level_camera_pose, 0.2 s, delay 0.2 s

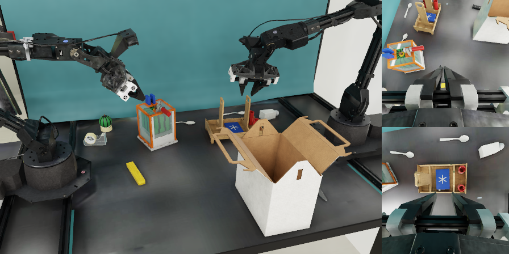R 188 443 1020, -16 91 39, 98 10 15, 29. L -132 374 826, 65 71 27, 39 0 -92, 0. Camera 627, 0 49 87, 100 0 0
R547611505484591539598510515029 L467594456565571527539500408000

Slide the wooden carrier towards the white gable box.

R550613508491593535599504515029
